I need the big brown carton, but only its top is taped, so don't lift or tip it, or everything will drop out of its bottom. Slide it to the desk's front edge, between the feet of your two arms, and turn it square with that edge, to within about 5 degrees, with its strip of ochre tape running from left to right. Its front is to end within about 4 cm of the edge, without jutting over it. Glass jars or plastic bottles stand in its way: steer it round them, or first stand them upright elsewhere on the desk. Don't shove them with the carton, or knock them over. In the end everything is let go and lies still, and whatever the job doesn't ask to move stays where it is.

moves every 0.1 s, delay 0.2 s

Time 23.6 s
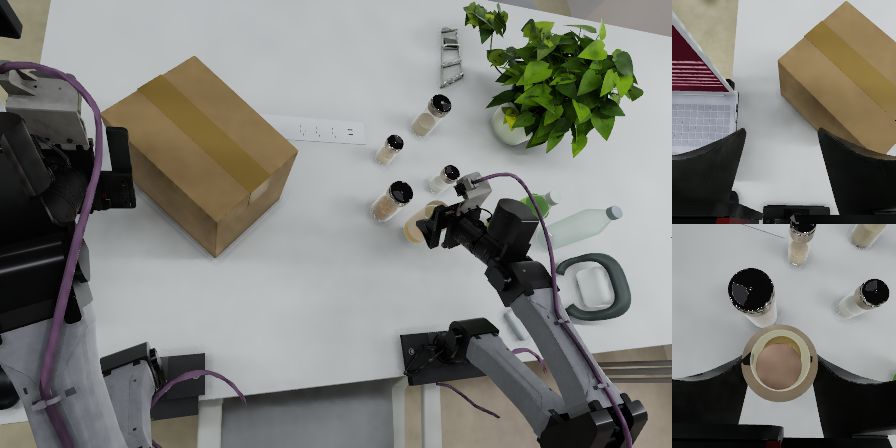C564 R608684331468558575592499540065 L454638317489555583599502512087

R510514500
R504516497
R501517497
R501519496
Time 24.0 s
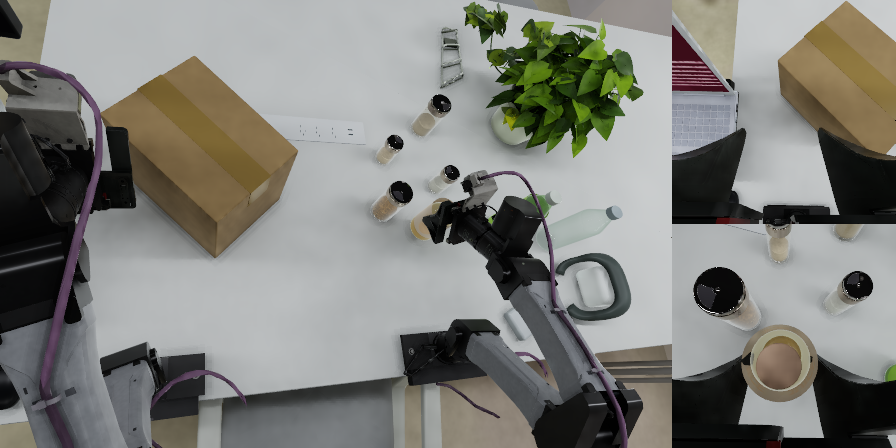C564 R614687334472558577594499535065 L454638317489555583599502512087

R501518495
R501516496498500502490
R500515496
R501516496
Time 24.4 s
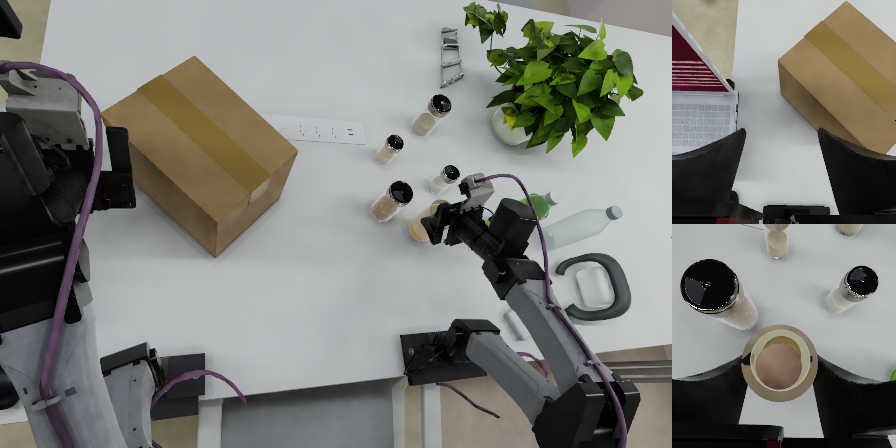C564 R614691335472558576594499535065 L454638317489555583599502512087

R501515495
R501512495
R500509495
R500507495
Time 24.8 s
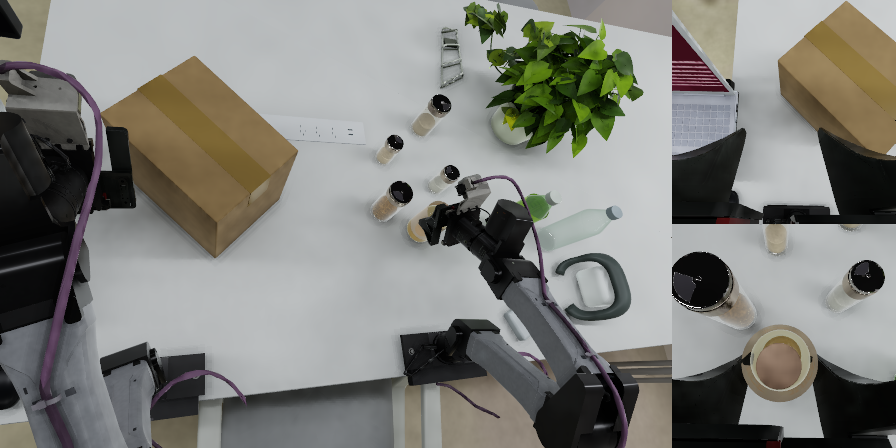C564 R614693335472559576594499535065 L454638317489555583599502512087

R500507495
R500507495
R499504496
R499501498
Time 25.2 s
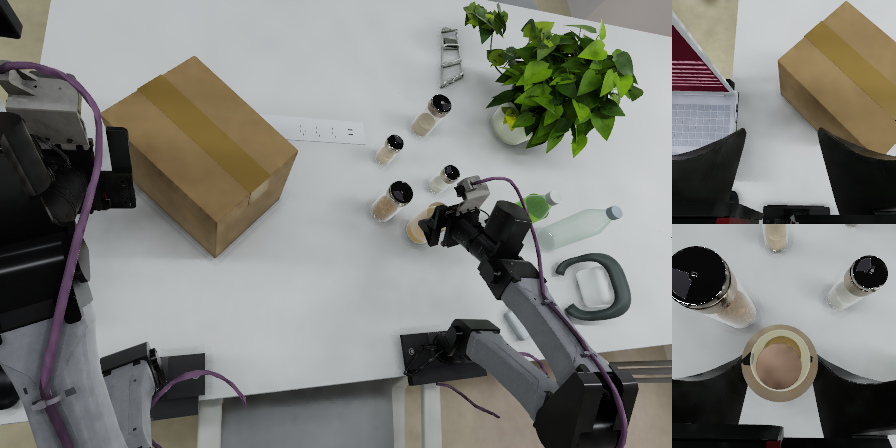C564 R615695334472559576594500534065 L454638317489555583599502512087

R499501498
hold
hold
hold
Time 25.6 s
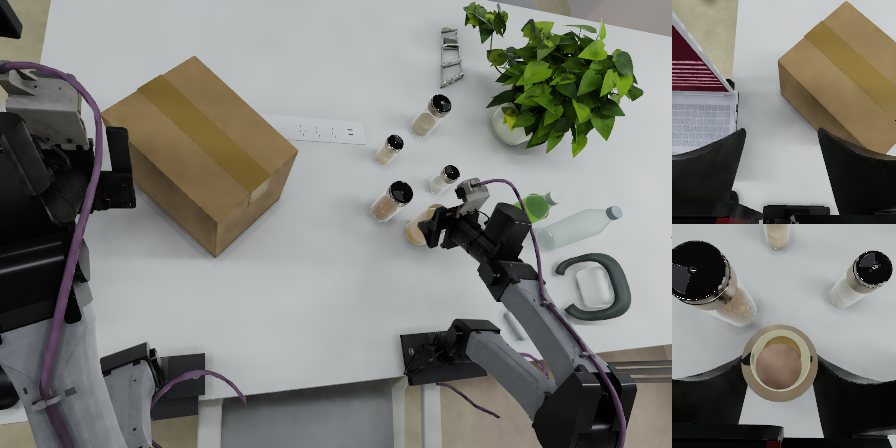C564 R615695334471559576594501535065 L454638317489555583599502512087

hold
R500500500500501500522 L503507498500504501500
R500500500500501500522 L505514497500508501500
R501500499500501500516 L508519495501512501500
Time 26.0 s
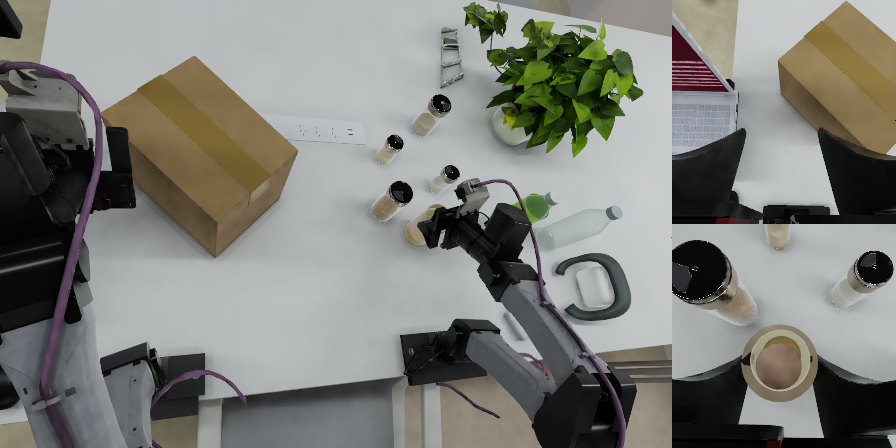C564 R614695334471559576594501535067 L454638317489555583599502512087

R501499498 L509519494502514502500
R505489487 L511518495502515502500
R508480477 L512517495502516502500
R507479484 L509512497502512502500
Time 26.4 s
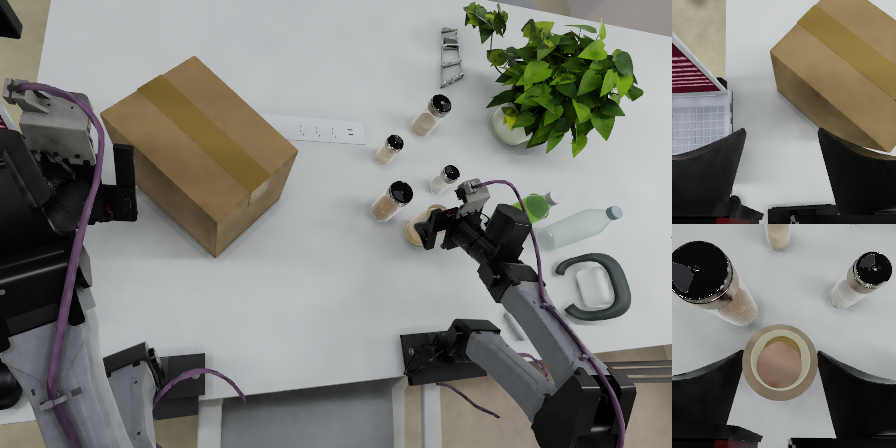C564 R615695333471559576594501535086 L455644316496556583600503503087

R505468492504498499500 L509512497503512502500
R504459493503498499500 L509512497503513502500
R503462498505498499500 L508510497502510501500
R502453503507497499500 L508510498502511501500
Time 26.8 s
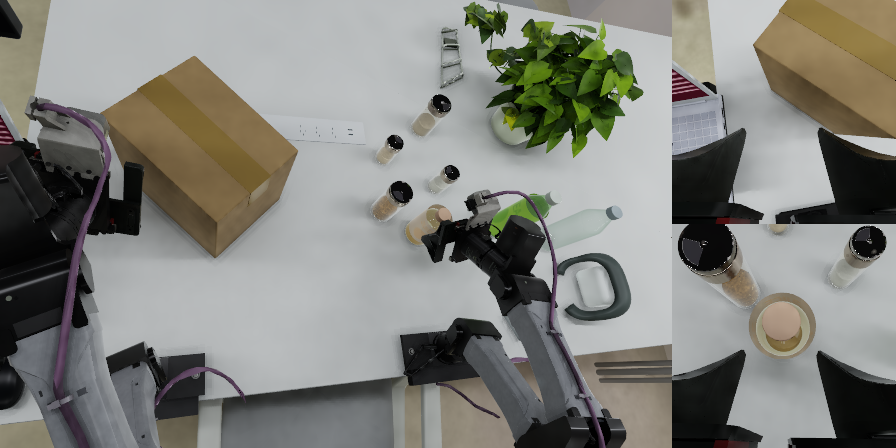C564 R617691324472562574594504533086 L458649315505555583599505491087

R501452499504498499500 L509511497503512501500
R501458501504498499500 L508510497502510501500
R495460506506497499500 L509511497503511501500
R490465506504496500500 L509512497503513501500
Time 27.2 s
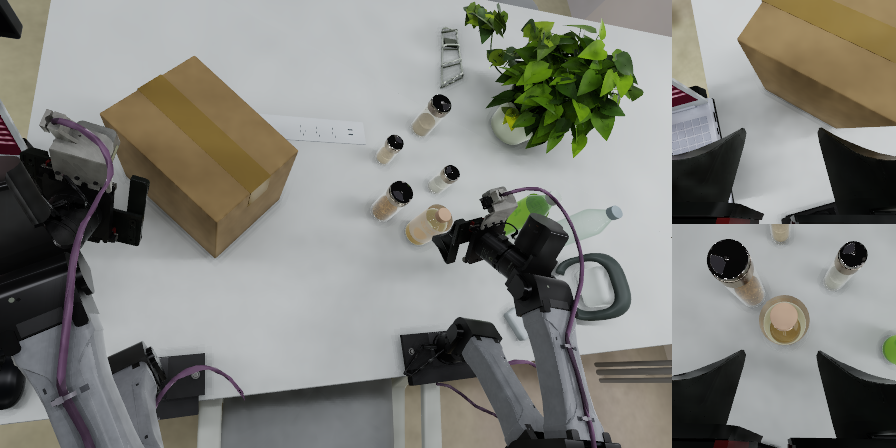C564 R618680322471560574594503533086 L460653314512555582598506482087

R478471513503493502500 L510516497503514501500
R468477520503491503500 L511516497503515501500
R463486523501491504500 L511515498503515501500
R464489524500493504500 L510512498503514501500
